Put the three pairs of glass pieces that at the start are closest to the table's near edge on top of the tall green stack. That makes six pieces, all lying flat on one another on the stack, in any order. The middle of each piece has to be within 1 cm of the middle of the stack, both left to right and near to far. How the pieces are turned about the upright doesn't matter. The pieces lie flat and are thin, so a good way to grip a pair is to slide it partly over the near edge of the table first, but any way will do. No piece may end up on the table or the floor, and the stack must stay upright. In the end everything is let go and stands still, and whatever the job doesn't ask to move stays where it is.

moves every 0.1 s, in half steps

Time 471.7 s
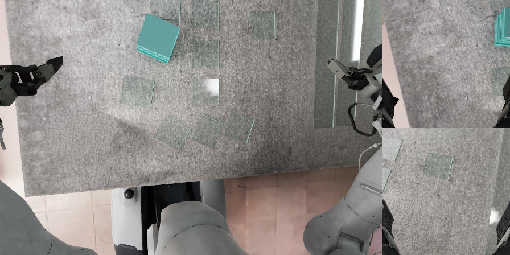C604 R619609284479557579596498528121e616604164 L448609279522560577597499474121e464602163

L519512490500500500460
L538524478500500500460
L553534470498510500460
L555534468496518504460
L555534468495526509472
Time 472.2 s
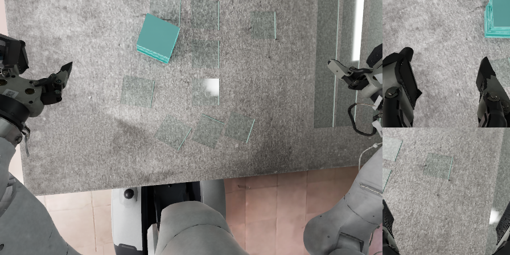C604 R619609284479557579596498528121e616604164 L458616273526561575594501466059e466601157

L555534468493534509485e450490469
L551534470493536509500e431486473
L549538467493538513500
L553538466493538511500
L551536468493536509500e435480493
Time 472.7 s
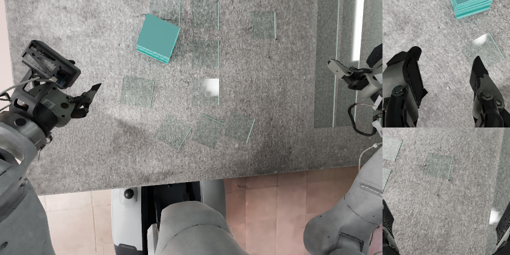C604 R619609284479557579596498528121e616604164 L471623266543567561578506438050e455599153

L551536468491536511500e425476498
L549540465491536513500
L551536468493536511500
L551534470493536511500e442476522
L549534471493538511500e433470529
